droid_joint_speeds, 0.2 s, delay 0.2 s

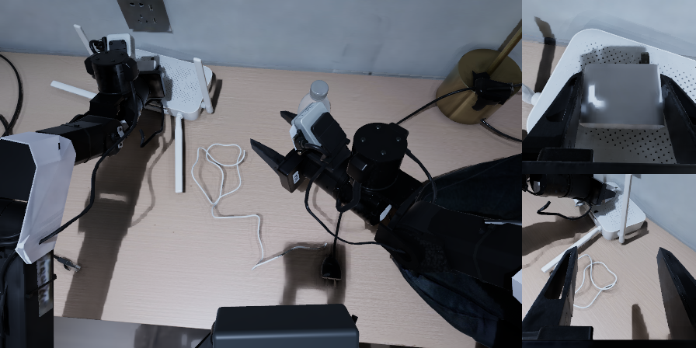R joints 41 99 -59 -35 2 -10, 398 -16 210, 68 69 -26, 71 -70 1, 60. L joints -12 132 -96 -22 14 -3, 627 242 61, 88 3 -48, 4 -100 1, 56. Camera 141 6 687, 37 -1 -93, -2 -100 0

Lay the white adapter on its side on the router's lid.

[0.00, 0.00, 0.00, 0.00, 0.00, 0.00, 0.44, 0.00, 0.00, -0.03, 0.03, 0.00, 0.00, 0.60]
